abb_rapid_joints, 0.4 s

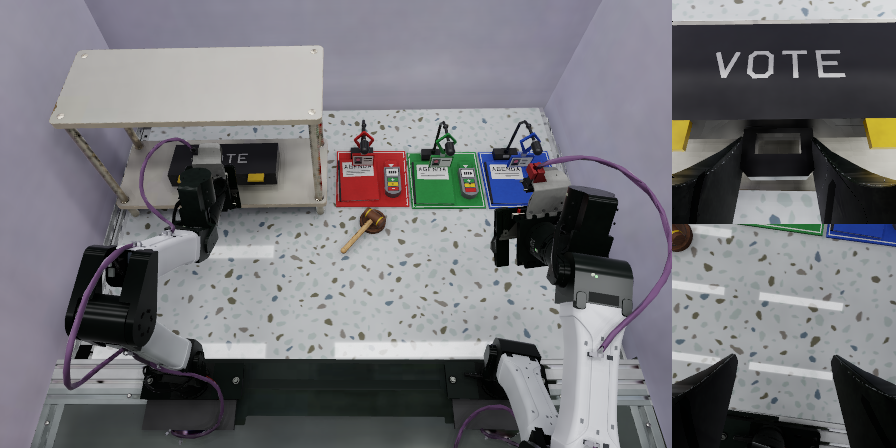R joints -10 43 60 -61 -13 -13, 198 -311 240, 73 10 -68, 13 -99 0, 75. L joints -7 88 36 30 -8 -2, 419 279 107, 93 3 -37, 3 -100 -2, 54. Camera -176 -5 964, 49 2 -87, 0 -100 -2
T_ROB_R: MoveAbsJ [-9.7,43.2,60.4,-60.7,-13.3,-12.7], vmax, fine, tool0;
T_ROB_R: g_MoveTo 74.9;
T_ROB_L: MoveAbsJ [-6.8,87.7,35.6,30.4,-8.2,-2.2], vmax, fine, tool0;
T_ROB_L: g_MoveTo 53.9;

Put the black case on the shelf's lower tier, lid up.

T_ROB_R: g_MoveTo 75.8;
T_ROB_L: MoveAbsJ [-6.5,91.5,33.4,37.1,-7.4,-2.3], vmax, fine, tool0;
T_ROB_L: g_MoveTo 12.8;
